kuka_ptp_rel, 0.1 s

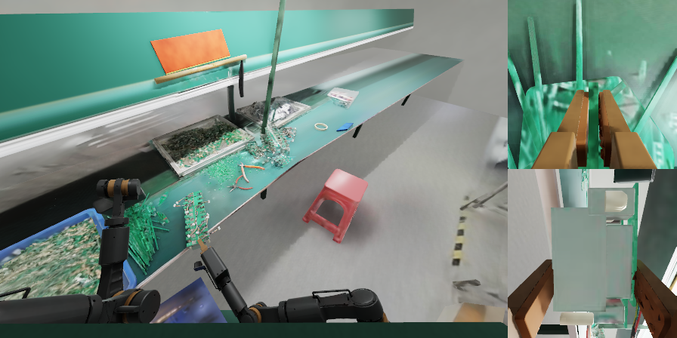R joints 126 -107 -22 48 -71 -58 -143, 374 187 20, 77 64 0, 0 0 100, 39. L joints -111 -106 88 -107 35 94 -27, 541 528 36, 40 34 -85, 65 -76 0, 5. Base. Camera 103 -1 661, 73 0 -69, 0 -100 0

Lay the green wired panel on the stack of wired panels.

R: GRIP(0.0)
L: PTP_REL {A1 0.07, A2 0.00, A3 -0.03, A4 0.16, A5 -0.05, A6 -0.21, A7 -0.09}
L: GRIP(0.0)
